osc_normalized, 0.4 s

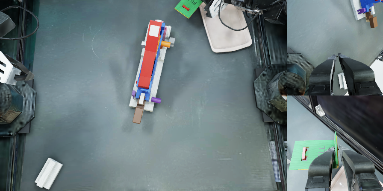R 341 -195 103, 58 65 -50, 75 -66 1, 4. L 26 295 238, 7 -47 -88, -54 -76 37, 0. Camera -199 8 874, 24 0 -97, -4 -100 -1

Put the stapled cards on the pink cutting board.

[-0.092, -0.318, -0.017, -0.004, 0.003, -0.321, 1.00, -0.005, 0.010, -0.005, -0.001, -0.011, -0.017, 1.00]
